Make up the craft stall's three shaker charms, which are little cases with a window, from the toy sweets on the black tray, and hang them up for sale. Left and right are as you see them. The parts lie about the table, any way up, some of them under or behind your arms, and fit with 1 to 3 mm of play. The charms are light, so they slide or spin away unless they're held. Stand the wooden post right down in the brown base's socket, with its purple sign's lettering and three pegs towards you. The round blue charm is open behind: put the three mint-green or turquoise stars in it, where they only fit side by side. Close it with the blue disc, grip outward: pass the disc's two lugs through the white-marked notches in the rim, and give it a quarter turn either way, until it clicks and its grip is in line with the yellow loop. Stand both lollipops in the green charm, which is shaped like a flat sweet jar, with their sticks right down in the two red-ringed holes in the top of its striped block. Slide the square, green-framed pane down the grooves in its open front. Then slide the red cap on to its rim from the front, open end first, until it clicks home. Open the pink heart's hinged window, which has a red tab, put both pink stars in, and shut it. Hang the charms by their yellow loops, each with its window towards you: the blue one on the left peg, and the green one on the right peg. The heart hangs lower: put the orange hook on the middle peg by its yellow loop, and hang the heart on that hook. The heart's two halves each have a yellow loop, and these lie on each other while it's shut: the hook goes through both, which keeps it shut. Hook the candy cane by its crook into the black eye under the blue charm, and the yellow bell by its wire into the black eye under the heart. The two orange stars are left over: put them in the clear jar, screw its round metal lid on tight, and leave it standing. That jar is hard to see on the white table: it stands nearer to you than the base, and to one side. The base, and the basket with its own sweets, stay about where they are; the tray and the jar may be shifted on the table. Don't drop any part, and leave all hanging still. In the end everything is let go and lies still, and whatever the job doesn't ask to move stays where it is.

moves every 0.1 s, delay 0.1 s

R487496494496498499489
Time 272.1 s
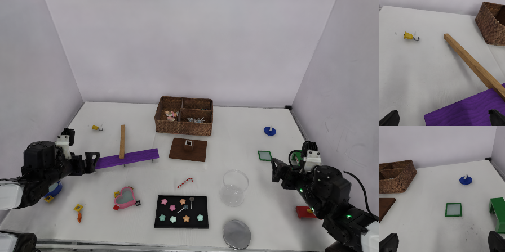C542 R582635363491526596599516505094 L412647376516547587598485490094

R473492489491497497489
R464487486489496496492
R464481486488499496487
R471485486487503495488
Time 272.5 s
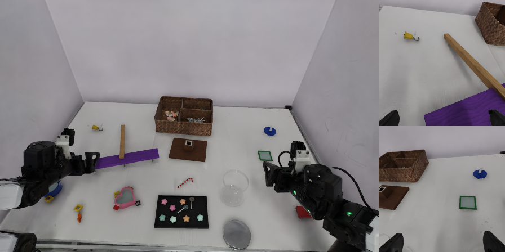C542 R569631359480534592598515515078 L412647376516547587598485490094

R476494485485505494493
R476496485485505493488
R475495485486505494488
R475494485487504494492
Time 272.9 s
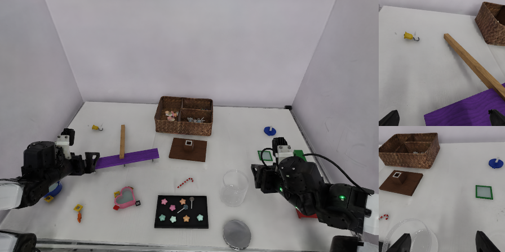C542 R557631353480551584598510517060 L412647376516547587598485490094

R473496484487503495488
R473498484488503495488
R473500485488502495492
R471504484488502494487
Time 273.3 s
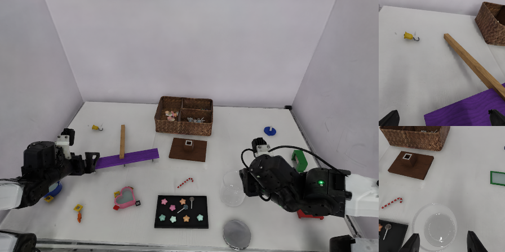C542 R545632347481564575598507519048 L412647376516547587598485490094

R470506484488501495488
R468507483488500496493
R468511483487499496495
R467513483487499496495
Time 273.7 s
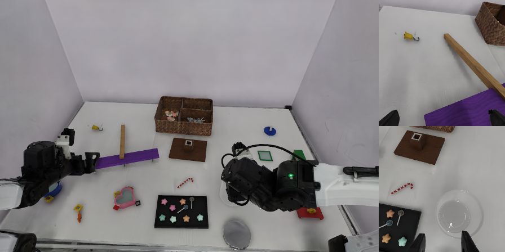C542 R534636343484574566598503521034 L412647376516547587598485490094

R467513483487499496500
R467516483487498496500
R467517482487498497500
R468518483488498497500
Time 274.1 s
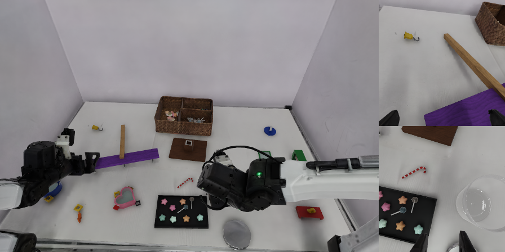C542 R523642338486582555597501524031 L412647376516547587598485490094

R467520483488498497500
R467520483488497497500
R469519484489498497500
R479511488492498498500
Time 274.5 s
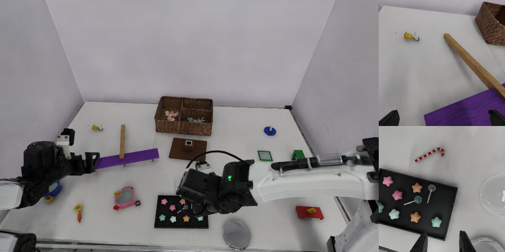C542 R514649334487588546596501526031 L412647376516547587598485490094

R482509489493499498500
R486506491494499498500
R484506492495499498500
R486507492495499498500
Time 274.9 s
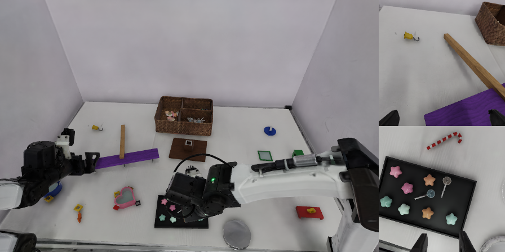C542 R508654331488592538596501529031 L412647376516547587598485490094

R490506493496499498500
R491503494497500498500
R492502495497500498500
R491501496
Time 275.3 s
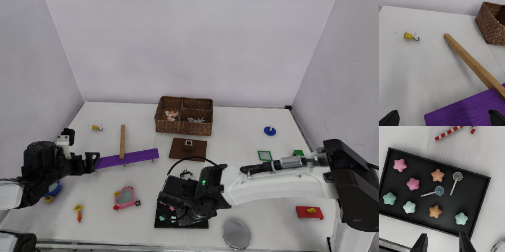C542 R505657329488593534595501530031 L412647376516547587598485490094

R492502495498500498500
R494502496
R496500496
R498498498
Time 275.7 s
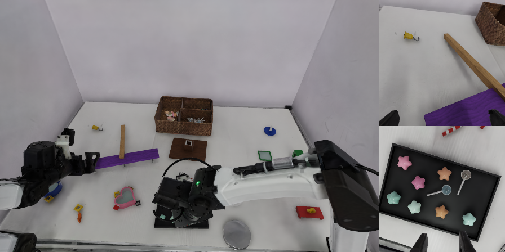C542 R503659328489594532595501530031 L412647376516547587598485490094

R498496499
R498496499
R498496499
R499497499
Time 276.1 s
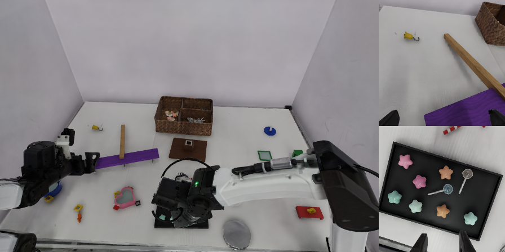C542 R502658328489594532595501530031 L412647376516547587598485490094

hold
R502500501
R501500502
R500500502
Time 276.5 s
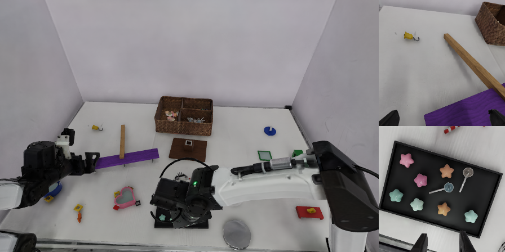C542 R503658327490594532595500530031 L412647376516547587598485490094

R500499502
R500499502
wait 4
R501509504
R502519507500499500500
R502520507
R504527505
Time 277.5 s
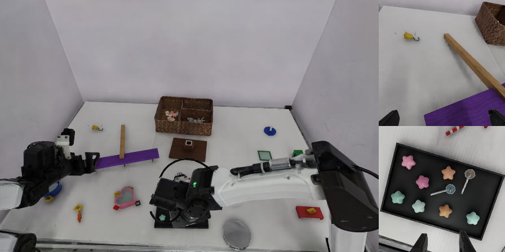C542 R502660328489594532595501530031 L412647376516547587598485490094

R505527505
R504523504
R503521504
R502519504
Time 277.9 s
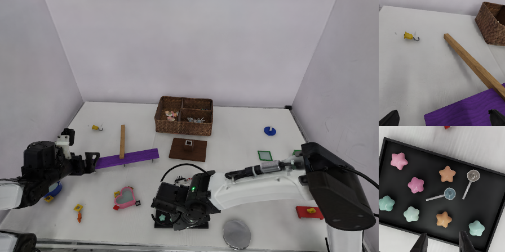C542 R502665329489594532595500530031 L412647376516547587598485490094

R502518504
R504516503
R505516503
R505516502
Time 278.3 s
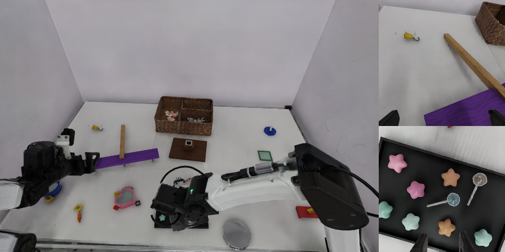C542 R501667330489594533595501530031 L412647376516547587598485490094

R505517503
R505517502
R506514502
R506511501
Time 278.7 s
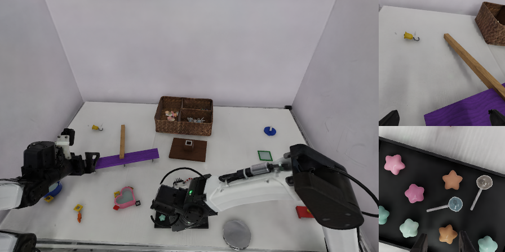C542 R501670330489594533595501530031 L412647376516547587598485490094

R506510500
R507509500
R507509500
R506508500
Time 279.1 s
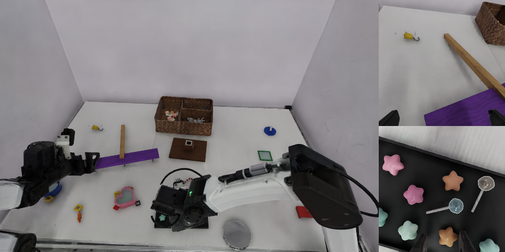C542 R501671330489594533595500530031 L412647376516547587598485490094

R503505500
R502504499
R503504499
R503504499
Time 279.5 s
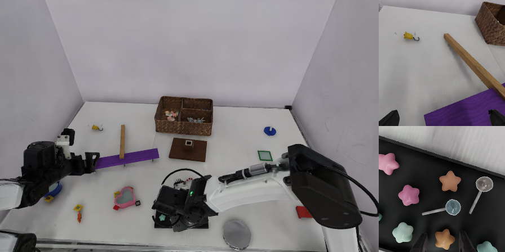C542 R502671331489594533595500531031 L412647376516547587598485490094

R503504499
R503504499
R503504499
R503504499
R503504499
R503504499
R503504499
R503504499
R503504499
R503504499
R503504499
R503504499
R503504499
R503504499
R503504499
R503504499
R503504499
R503505499
R503507499
R503507499
R503507499
R503507499
R503507499
R503507499
R503507499
R503507499
R503507499
R503507499
R503507499
R503507499
R503507499
R503507499
R503507499498500499481
R503507499498500499481
R503507498498500499488
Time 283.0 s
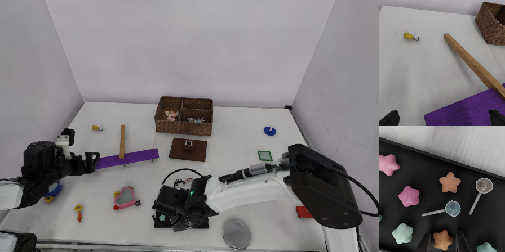C542 R501671331488594533595501531016 L412647376516547587598485490094

R503507496
R503507496
R503506496
R503491496498500499507
R503476496
R503477496
R502477497
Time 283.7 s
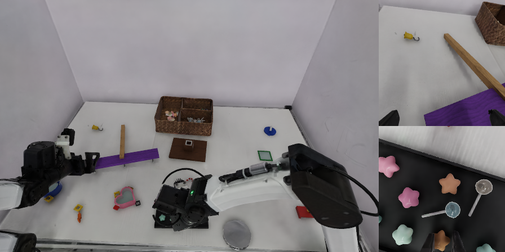C542 R502671331490594532595499531016 L412647376516547587598485490094

R499478497
R498478498
R496478498
R496478498
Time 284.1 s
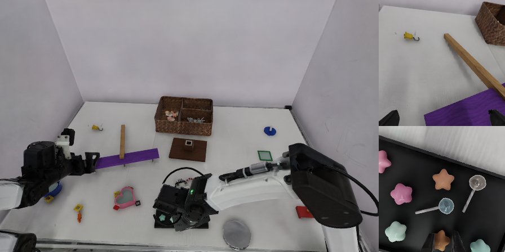C542 R504671331492595532595498531016 L412647376516547587598485490094

R494479500501500503500
R491480501501500505500
R492486501501500504500
R495495500
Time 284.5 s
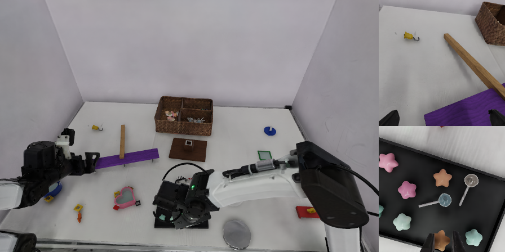C542 R503665331490594531595500531016 L412647376516547587598485490094

R498502500
R500504499
R500504500
R500504500
R500504500
R500504500
R500504500
R500504500
R500504500
R500503500
R510488506499500498500
R520472511497500497500
R530457516495499496500
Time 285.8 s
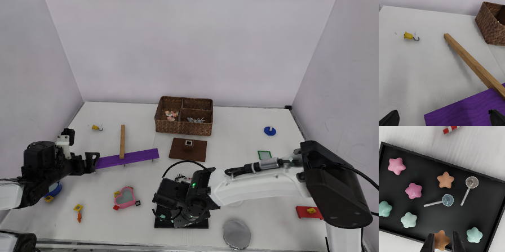C542 R503665331490595531595499531016 L412647376516547587598485490094

R535442520495499496500
R538436521494497497500
R542439518493496496500
R547455515492495495500
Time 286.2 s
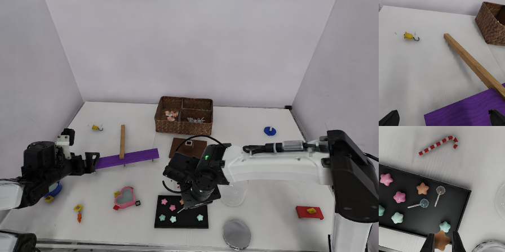C542 R512649340493596527596499529016 L412647376516547587598485490094

R549468514491495494500
R543477510491495495500
R541486510491495496500
R538491511492495498500
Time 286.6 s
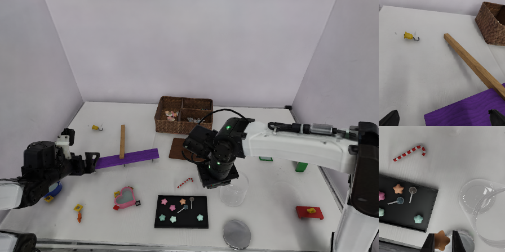C542 R524643346497598520595497530016 L412647376516547587598485490094

R536495511492495499500
R528496505494495500500
R524502500494495500500
R520505497495495500500
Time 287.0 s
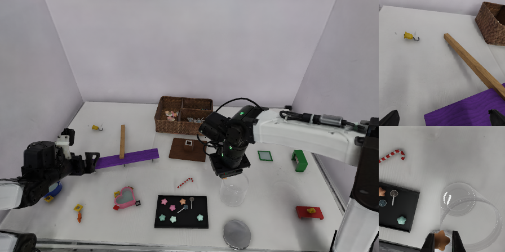C542 R533643352498599514595498530016 L412647376516547587598485490094

R519505498496495500500
R517503501497497501500
R514501502498497502500
R511499501498497502500
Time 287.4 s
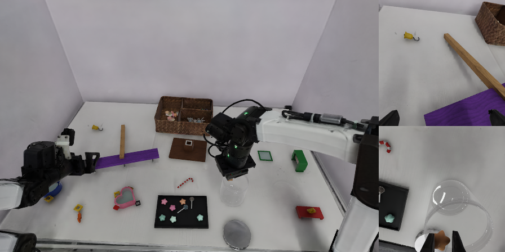C542 R537646353499600509595498533016 L412647376516547587598485490094

R511499500499497502500
R510499499499498502500
R511500499
R509499499
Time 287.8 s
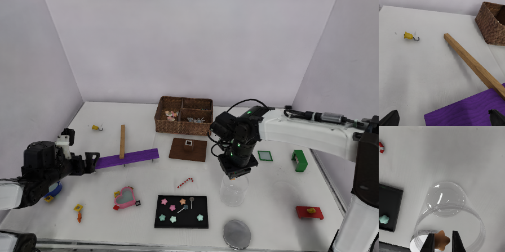C542 R539647354499600508594499534016 L412647376516547587598485490094

R507497498
R505496497
R504496496
R504496496
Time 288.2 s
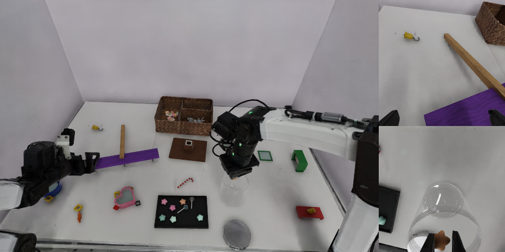C542 R540647355498600508594499534016 L412647376516547587598485490094

R504496496
R504495496
R503497498
R502499499
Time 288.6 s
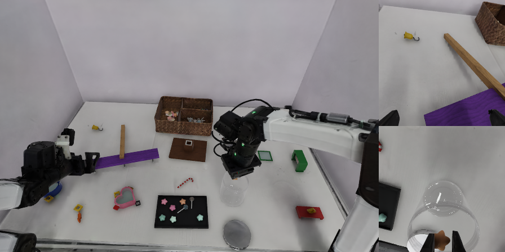C542 R541646354497600508594500534016 L412647376516547587598485490094

R501502499
R501502499
R501502499
R500502499
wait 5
R500510496498499499500
R500517492
R500523492
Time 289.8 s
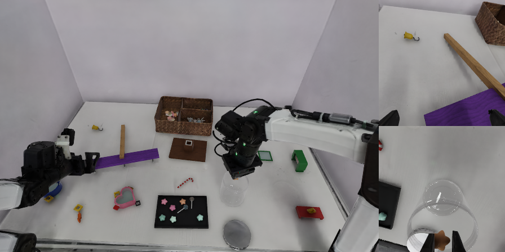C542 R542647353497600507594500535016 L412647376516547587598485490094

R498524495
R494520501
R492519503502499502500
R492519504502499502500
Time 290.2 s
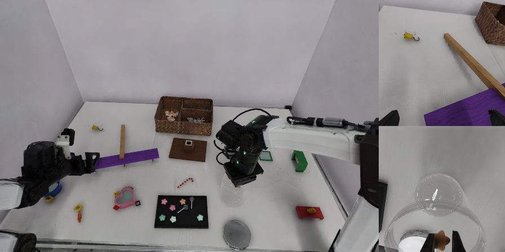C542 R544653351499600505594499535016 L412647376516547587598485490094

R492518503
R493516503
R493511503
R494510502
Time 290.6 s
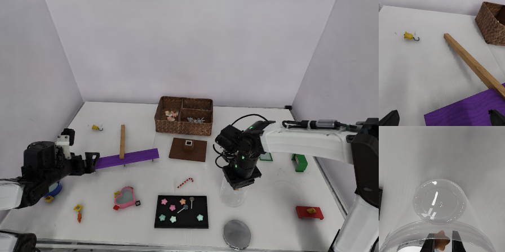C542 R543658352498600506594500535016 L412647376516547587598485490094

R495511501
R495513501
R495514500
R495511500
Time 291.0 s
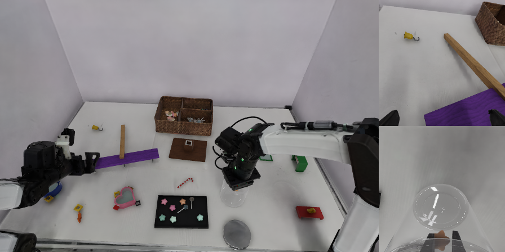C542 R543660352498600506594500535016 L412647376516547587598485490094

R495508500
R496507500
R497507499
R497506499
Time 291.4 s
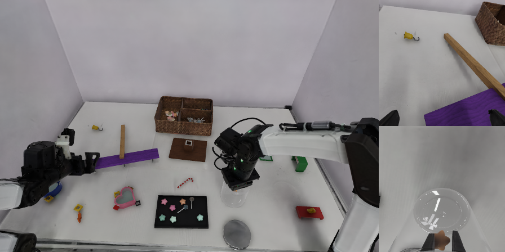C542 R543660352497600507594500535016 L412647376516547587598485490094

R497506499
R497506498
R498506498
R498506498
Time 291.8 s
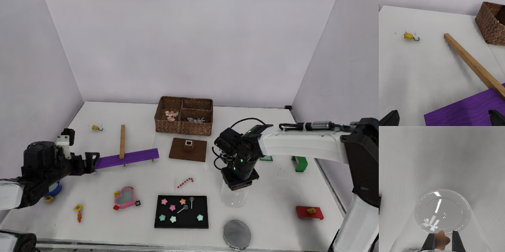C542 R542660353497600508594500535016 L412647376516547587598485490094

R499506498
R499506498
R499506498
R499505498
R499505498
R499505498
R499505498
R499505498
R499505498
R499505498499500500514
R499505498499500500505
